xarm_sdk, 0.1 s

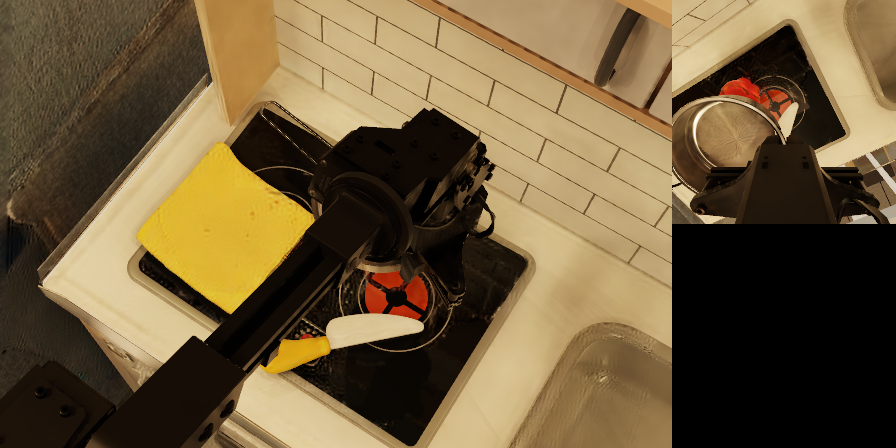R 339 -20 118, 0 1 -100, -51 -86 -1, 7. Camera 96 -113 765, 34 22 -92, 54 -84 0
arm.set_servo_cartesian([339.2, -20.2, 117.6, -179.7, 0.5, -30.6])
arm.set_gripper_position(104)

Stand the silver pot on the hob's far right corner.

arm.set_servo_cartesian([351.0, -50.4, 120.2, -179.7, 0.4, -37.2])
arm.set_gripper_position(0)
